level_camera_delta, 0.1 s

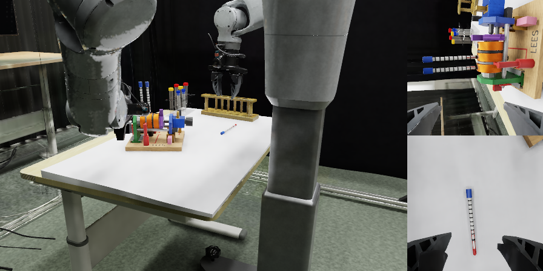R 81 255 1192, -5 100 -4, -81 -2 58, 49. L -205 236 904, 3 26 97, 1 97 -26, 59. Camera 389, 0 32 95, 100 0 0

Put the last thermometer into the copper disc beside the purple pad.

R498510489501493498501 L500500500500500500501
